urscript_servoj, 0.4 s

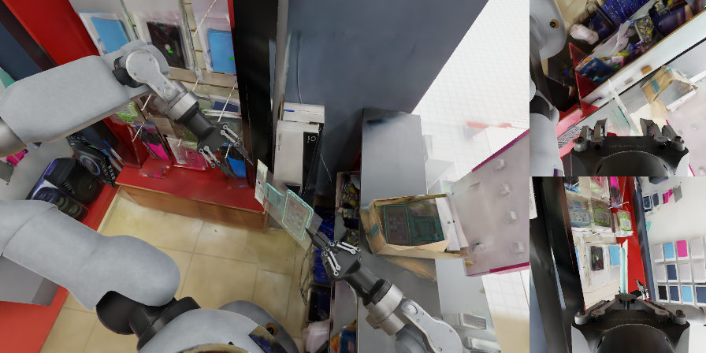R joints -134 -34 78 131 -88 -21 17, 313 81 278, 9 99 -4, -98 10 15, 2. L joints 39 36 4 -107 105 23 -77, 316 294 309, 15 -74 -66, 95 -8 30, 50. Camera 96 19 858, 38 34 -86, 67 -74 0
servoj([-2.3429, -0.5885, 1.3643, 2.2940, -1.5428, -0.3646, 0.2945]) # right
rq_move(249) # right
servoj([0.6851, 0.6331, 0.0657, -1.8638, 1.8310, 0.3958, -1.3359]) # left
rq_move(130) # left

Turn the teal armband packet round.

servoj([-2.3824, -0.6158, 1.4020, 2.2905, -2.0326, -0.4430, 0.0768]) # right
rq_move(255) # right
servoj([0.6841, 0.6321, 0.0657, -1.8638, 1.8317, 0.3948, -1.3362]) # left
rq_move(131) # left
